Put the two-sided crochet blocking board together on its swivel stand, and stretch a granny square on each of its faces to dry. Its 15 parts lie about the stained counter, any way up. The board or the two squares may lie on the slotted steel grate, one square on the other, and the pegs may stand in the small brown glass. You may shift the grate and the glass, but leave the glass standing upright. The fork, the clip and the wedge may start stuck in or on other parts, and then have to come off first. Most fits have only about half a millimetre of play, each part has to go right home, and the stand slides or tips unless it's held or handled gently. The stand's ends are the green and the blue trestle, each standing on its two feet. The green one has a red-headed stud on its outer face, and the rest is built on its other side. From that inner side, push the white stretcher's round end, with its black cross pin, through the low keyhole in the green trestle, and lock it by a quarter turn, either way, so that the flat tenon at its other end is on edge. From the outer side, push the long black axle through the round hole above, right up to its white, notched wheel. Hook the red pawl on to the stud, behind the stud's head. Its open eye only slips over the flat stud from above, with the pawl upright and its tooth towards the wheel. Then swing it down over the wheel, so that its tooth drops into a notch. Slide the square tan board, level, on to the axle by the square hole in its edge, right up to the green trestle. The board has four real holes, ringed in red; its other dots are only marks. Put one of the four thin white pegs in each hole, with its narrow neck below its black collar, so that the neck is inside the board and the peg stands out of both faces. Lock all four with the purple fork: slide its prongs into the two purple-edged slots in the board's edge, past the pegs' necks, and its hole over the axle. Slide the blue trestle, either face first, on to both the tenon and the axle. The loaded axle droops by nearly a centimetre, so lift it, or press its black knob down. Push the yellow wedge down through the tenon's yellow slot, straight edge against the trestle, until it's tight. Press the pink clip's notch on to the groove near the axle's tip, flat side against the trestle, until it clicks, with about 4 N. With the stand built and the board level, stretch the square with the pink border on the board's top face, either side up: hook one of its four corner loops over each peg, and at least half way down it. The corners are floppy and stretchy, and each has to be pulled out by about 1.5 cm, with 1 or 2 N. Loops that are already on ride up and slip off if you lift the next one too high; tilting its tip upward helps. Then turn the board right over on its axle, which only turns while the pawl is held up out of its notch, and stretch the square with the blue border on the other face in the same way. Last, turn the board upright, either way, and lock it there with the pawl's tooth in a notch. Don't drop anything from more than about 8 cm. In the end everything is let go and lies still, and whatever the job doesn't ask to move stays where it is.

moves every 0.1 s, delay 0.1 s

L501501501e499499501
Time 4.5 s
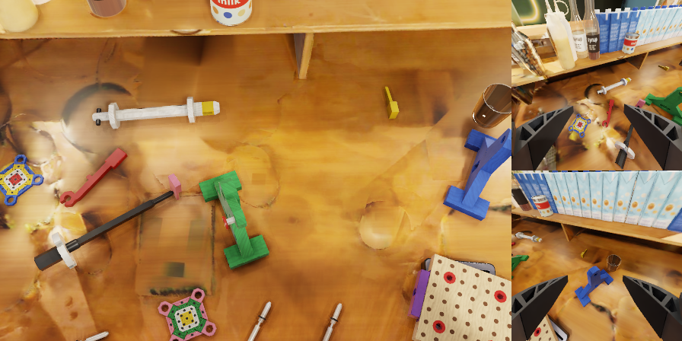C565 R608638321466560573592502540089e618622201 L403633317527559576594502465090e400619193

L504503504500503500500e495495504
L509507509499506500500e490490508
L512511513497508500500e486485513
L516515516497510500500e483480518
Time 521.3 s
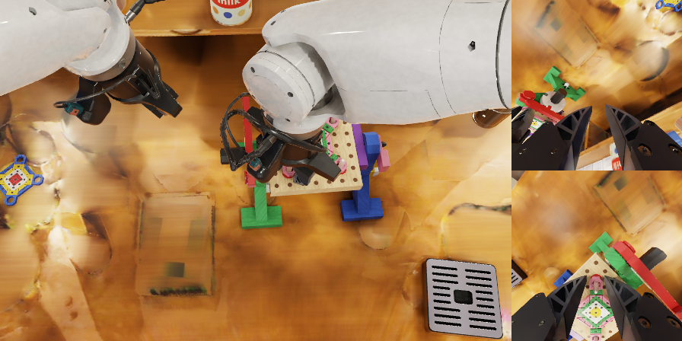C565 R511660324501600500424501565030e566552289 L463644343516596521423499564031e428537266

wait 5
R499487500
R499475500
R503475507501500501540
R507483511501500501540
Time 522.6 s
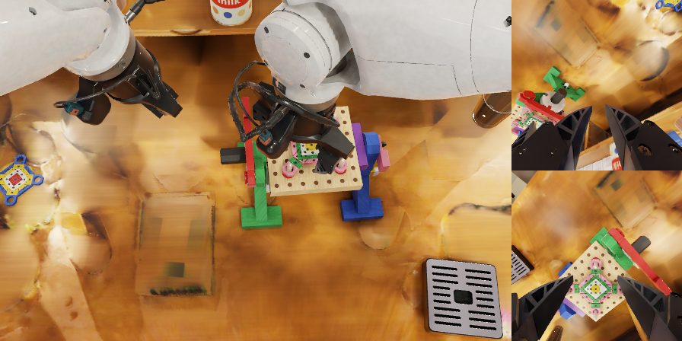C565 R514651328501600499424501565072e569549287 L463644343516596521423499564031e428537266

R506501506
R506501505
R504501504
R504501504
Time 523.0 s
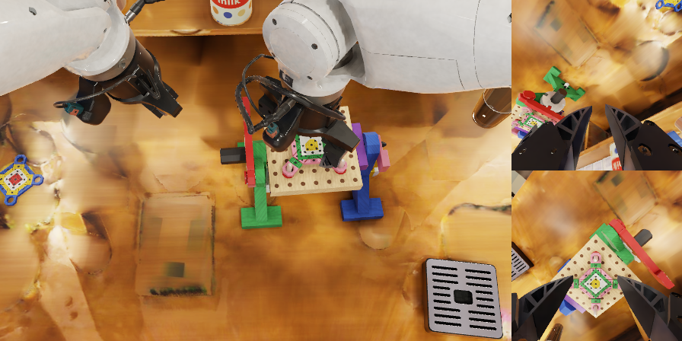C565 R516651330501600499424501565072e570550287 L463644343516596521423499564031e428537266

R504501504
R504501504
R504501504
R504500504
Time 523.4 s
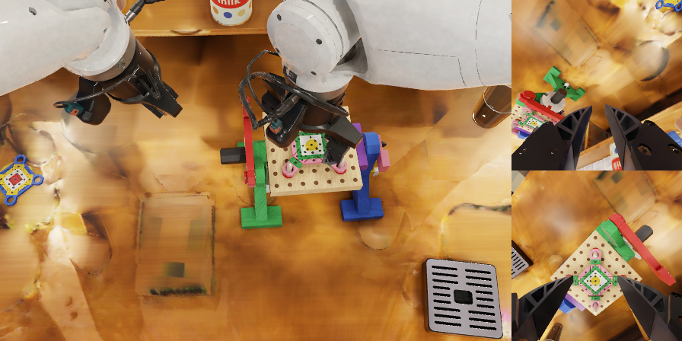C565 R517651332501600499424501565072e570550287 L463644343516596521423499564031e428537266

R505500504
R504501504
R504501504
R504501504
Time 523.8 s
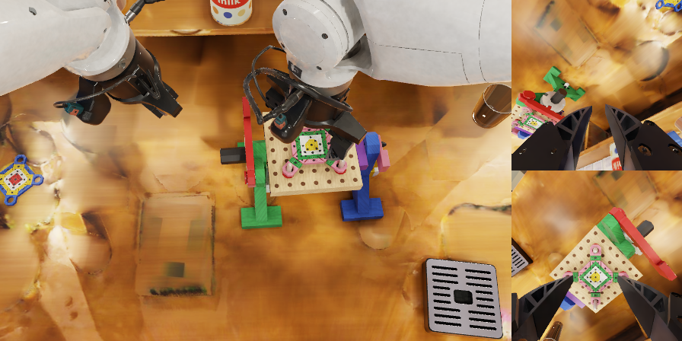C565 R518651333501600499424501565072e570551287 L463644343516596521423499564031e428537266

R505501504
R504501504
R503501502
R501500501
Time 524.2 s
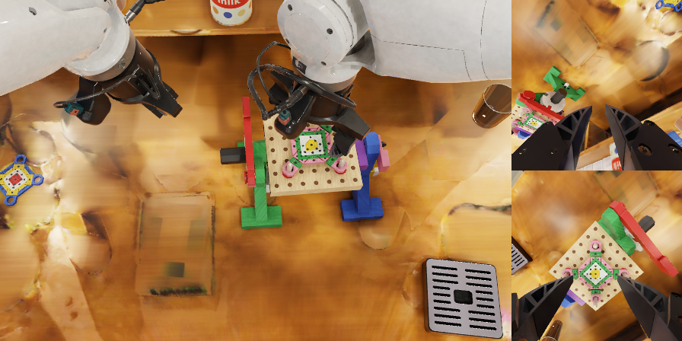C565 R519652334501600499424501565072e571551288 L463644343516596521423499564031e428537266

R501500500
hold
R501503500
R501504500
R501506500
R500506500
R500504499
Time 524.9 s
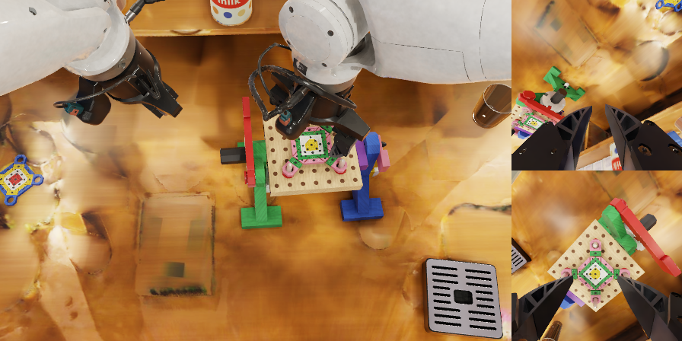C565 R520653335501600499424501565072e571551288 L463644343516596521423499564031e428537266

R500504500
R501505500
R501506500
R501506499
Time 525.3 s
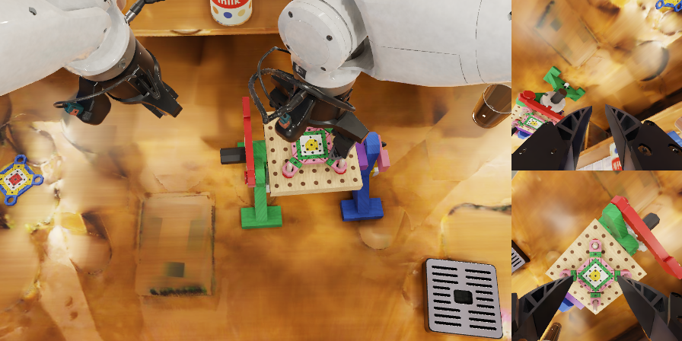C565 R520654335501600499424501565072e571552288 L463644343516596521423499564031e428537266

R500504499
R500504499
R500505500
R501506500
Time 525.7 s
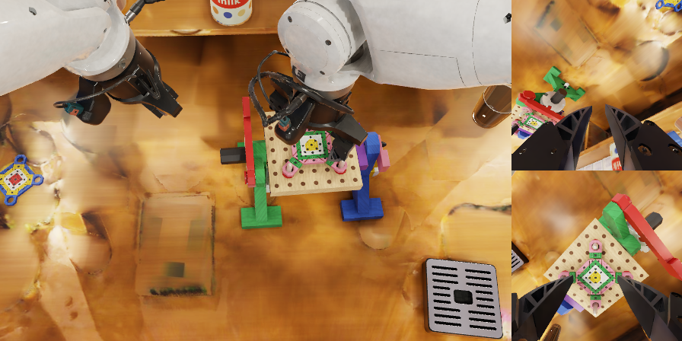C565 R520656334501600499424501565072e570553289 L463644343516596521423499564031e428537266

R501506500
R501506500
R500506500
R500504500
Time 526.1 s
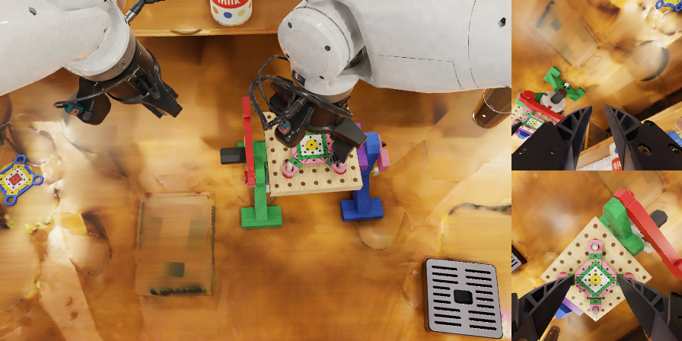C565 R520658334501600499424501565072e570554289 L463644343516596521423499564031e428537266

R500503500
R501503501
R501503500
hold
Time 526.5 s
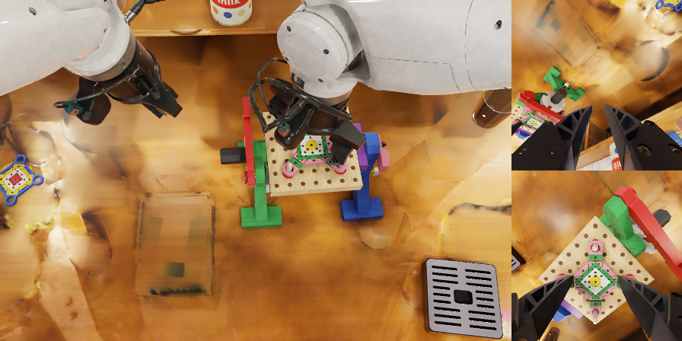C565 R520659334501600499424501565072e570554290 L463644343516596521423499564031e428537266

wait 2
R501488500
R500474500
R498465501
R498465502
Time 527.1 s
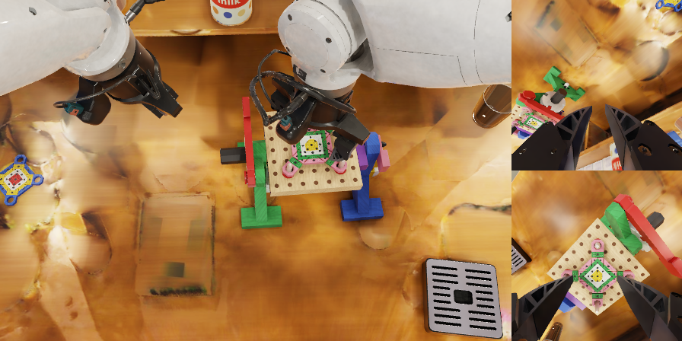C565 R520653334502600499424503565072e570552288 L463644343516596521423499564031e428537266

R498479502
R498492502
hold
hold
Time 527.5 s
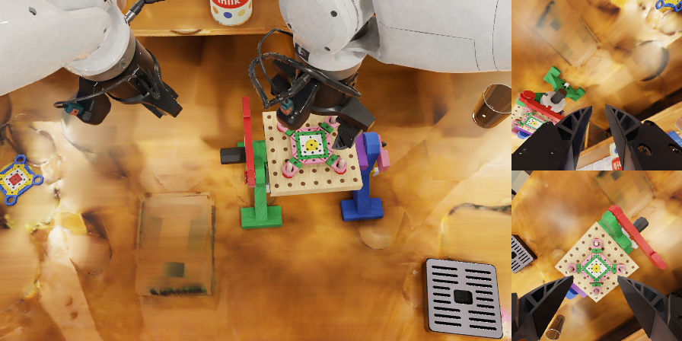C565 R520646335502600499424502565072e571549286 L463644343516596521423499564031e426538266

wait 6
L503504498500500492509
L505507496501500484509
L503511493501499480506
L504511493501500480500
L504512492500500480500
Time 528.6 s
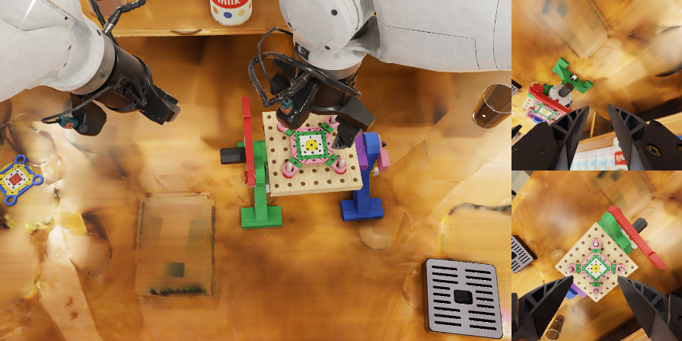C565 R520646335502600499424502565072e571549286 L465646342537590523425514565040e418543264

L504512492500499480500
L505514492501499480500
L505515492501499480500
L505516490500499480500
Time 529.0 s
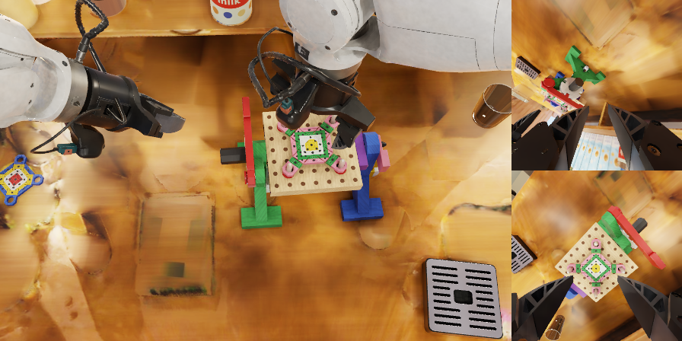C565 R520646335502600499424502565072e571549286 L468650339562575525433533566040e407553262

L504516491500499481500
L505516491500500481500
L505516492501500481500
L505516492500499481500e489538504
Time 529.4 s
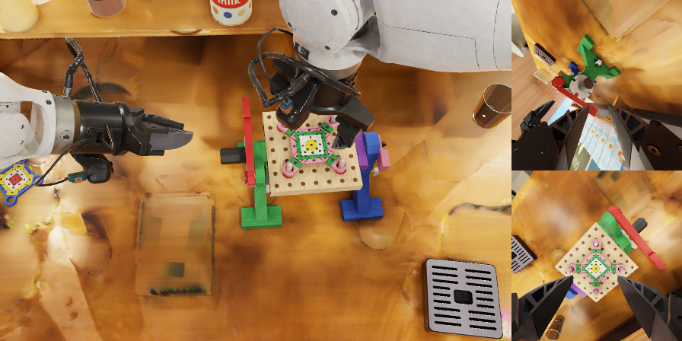C565 R520646335502600499424502565072e571549286 L471654336580554526445549567040e400566263

L505517491500499480500
L505516491500499480500
L504518490499500481500
L505517491500500481500
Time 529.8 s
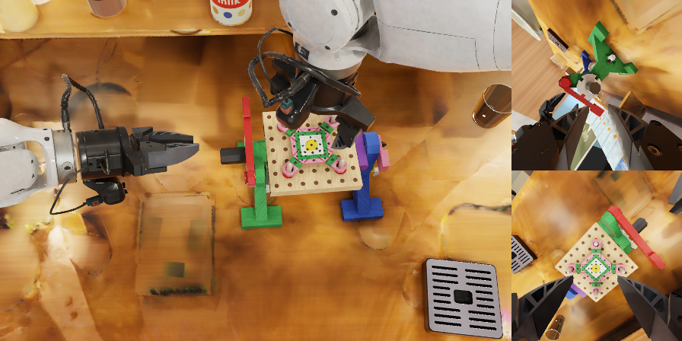C565 R520646335502600499424502565072e571549286 L474658333592528527462562569040e398580266

L505518492500500482500
L503515493499500490500
L503512495499500491500
L503506497501500488500
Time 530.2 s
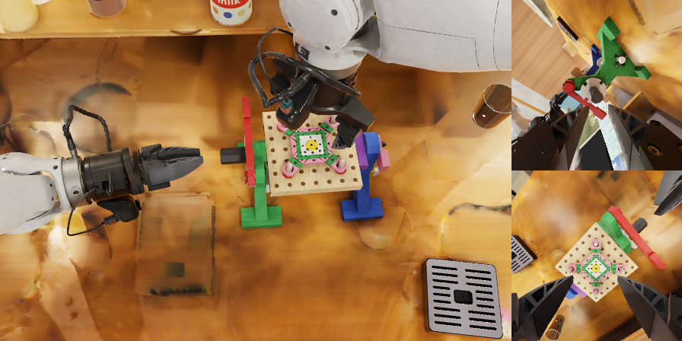C565 R520646335502600499424502565072e571549286 L476662331596507527476568569040e400593270

L503511495500500489500
L502509496500500493500
L502507498500500494500
L502505498500500493500
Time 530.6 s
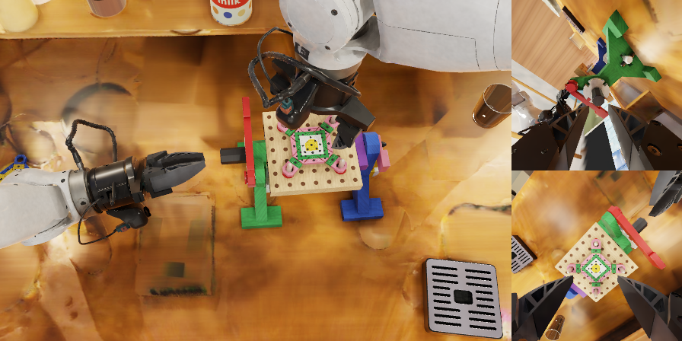C565 R520646335502600499424502565072e571549286 L477664330596494526485570570040e403602272

L502506497500500493500e504523497
L502506497500500492500e504525495
L501506497500500492500
L501506498500500496500
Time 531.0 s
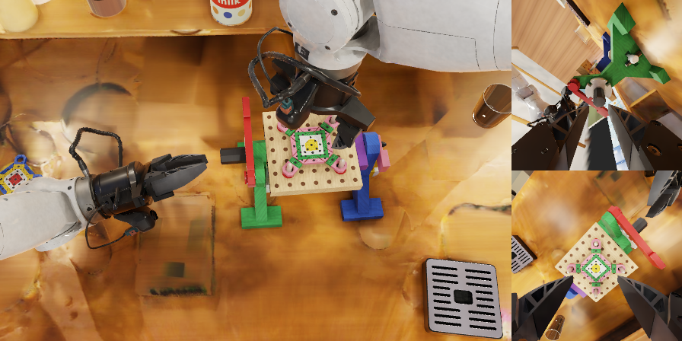C565 R520646335502600499424502565072e571549286 L477665329595483526493570571040e405609271

L501504499
hold
hold
hold
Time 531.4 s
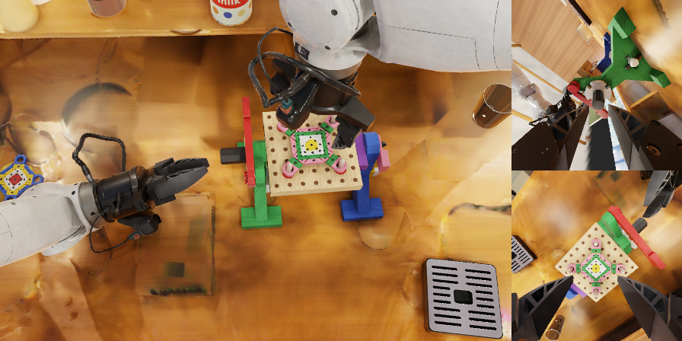C565 R520646335502600499424502565072e571549286 L478667329595481526495571571040e406612271

hold
R495500505503495500500e496498500
R482499517509483499500e484496500
R466498526515469497500e469493499
R453498524516459495500e459493498
R449499513513458494500e457494496
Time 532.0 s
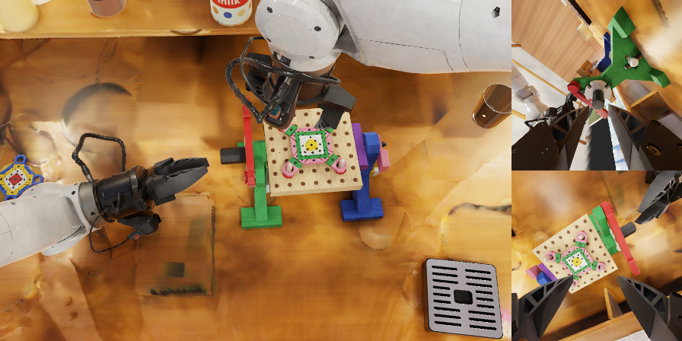C565 R512645341501599512411496544072e565547286 L478667329595481526495571571040e406612271

R455502503508464493500e462496495
R472503499504477494500e474498496
R490502499502491497500e489499498
hold
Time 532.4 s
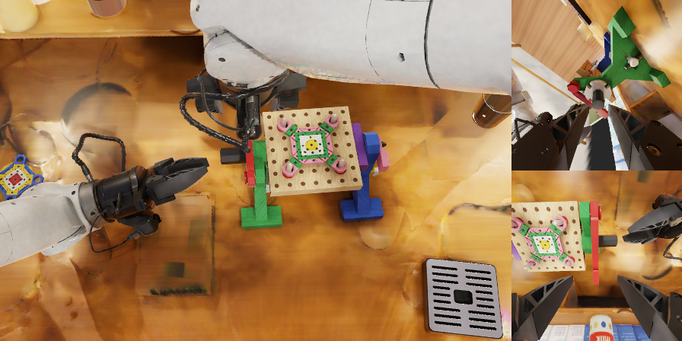C565 R494645344499597525400501494072e551546284 L478667329595481526495571571040e406612271

hold
hold
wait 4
R500503501500499501460 L505498502
R500505502500499501460 L509497504
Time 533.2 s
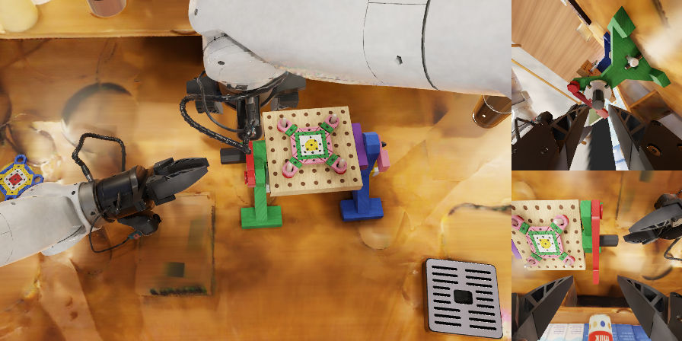C565 R494646344499597525400501493065e550546284 L478667329595481526495571571040e406612271

R500507501499500501472 L512496504499499500500
R500507501500500501491 L511496504
R500504501 L507496502e497503495
R500506500 L506498502e497505494
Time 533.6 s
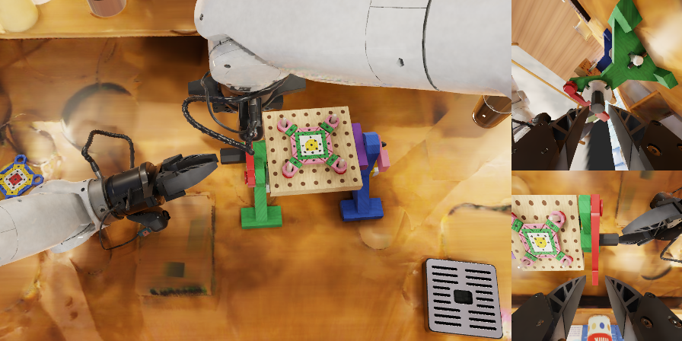C565 R494647345498597526400500493031e551547285 L482665330594481527494571570040e406611272

R499508501 L505499501
R500509502 L506499500
R500507502499500501500 L506499501
R499505501 L506498501
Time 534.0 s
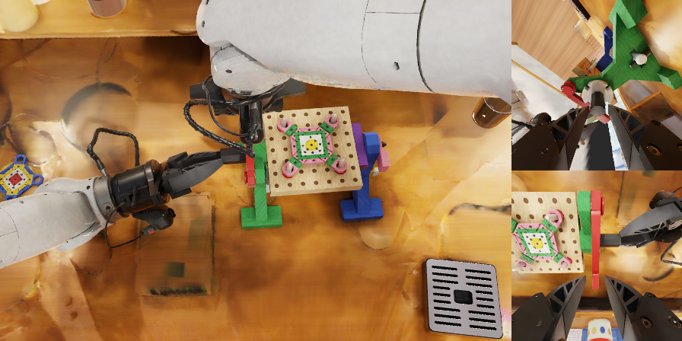C565 R494650345497597525400499493031e551548286 L484665331594481528494571570040e406612271

R500505501 L505498501
R500505501 L504499501
R500506501 L503499501e498505496
R499506502 L503499501e498505495
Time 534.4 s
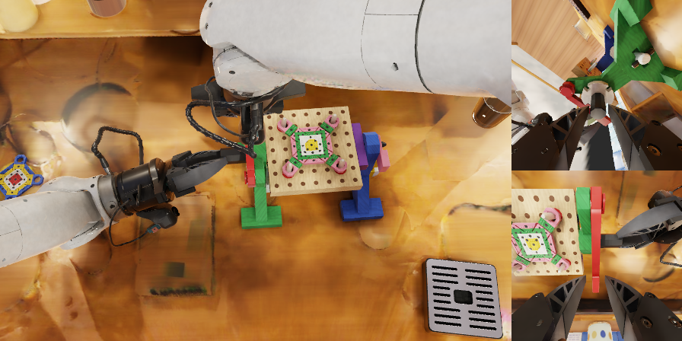C565 R494652346497597525400499493031e551549287 L486665332594481527494571570040e406613271

R499506501 L501500500
R499505501 L502500499
R499505501 L502500500
R499506501 L503500500
